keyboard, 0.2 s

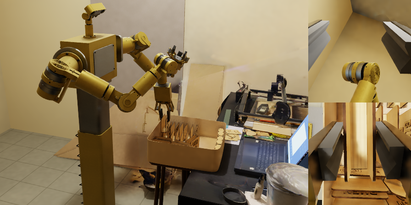R 60 726 1750, 8 94 33, 97 0 -24, 29. L 138 379 1856, 5 -55 -83, -88 -41 23, 55. Camera 903, 0 34 94, 100 0 0

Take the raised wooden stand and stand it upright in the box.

R> d1 f10 w1 x4
